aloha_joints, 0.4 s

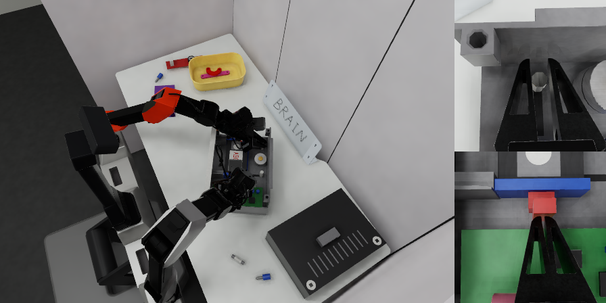R joints 19 102 -60 11 24 -29, 344 -148 114, 35 61 -71, 86 -50 0, 0. L joints -36 149 -133 22 7 -5, 517 -37 89, 69 -42 -59, -52 -86 0, 12. Camera 107 -571 1157, 23 45 -86, 90 -45 0
[-0.634, 2.599, -2.320, 0.389, 0.115, -0.081, 0.12, 0.329, 1.781, -1.054, 0.197, 0.420, -0.505, 0.00]

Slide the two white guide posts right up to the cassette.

[-0.643, 2.550, -2.242, 0.405, 0.122, -0.086, 0.05, 0.329, 1.781, -1.054, 0.197, 0.420, -0.505, 0.00]
